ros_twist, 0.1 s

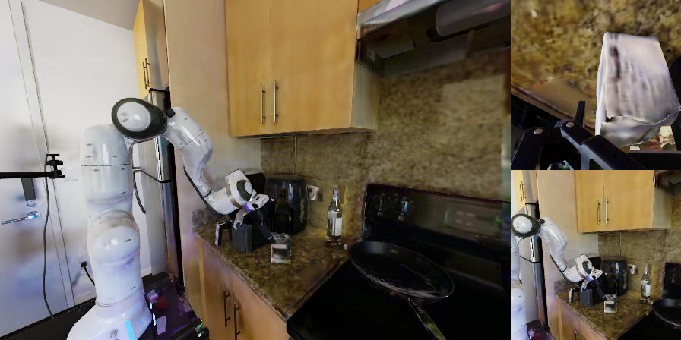R 545 -104 110, 37 -32 -87, 64 76 -1, 87. Camera 32 -641 528, 61 78 -15, 79 -62 -2

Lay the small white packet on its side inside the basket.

twist: {linear: {x: 0.006, y: -0.006, z: -0.011}, angular: {x: 0.00, y: 0.00, z: 0.00}}
gripper: {position: 0.087}
